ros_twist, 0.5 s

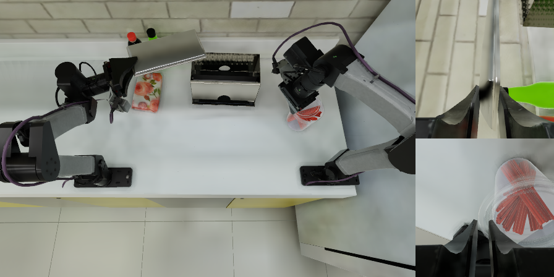R 194 -253 157, 14 12 -98, 58 -81 -1, 13. L 321 256 229, 33 -94 1, -2 -2 -100, 19. Camera -158 25 878, 33 0 -94, -1 -100 -1

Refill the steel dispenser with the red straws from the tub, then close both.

right_twist: {linear: {x: -0.001, y: 0.001, z: -0.002}, angular: {x: 0.00, y: -0.01, z: 0.00}}
right_gripper: {position: 0.000}
left_twist: {linear: {x: 0.000, y: 0.000, z: 0.000}, angular: {x: 0.00, y: 0.00, z: 0.00}}
left_gripper: {position: 0.000}
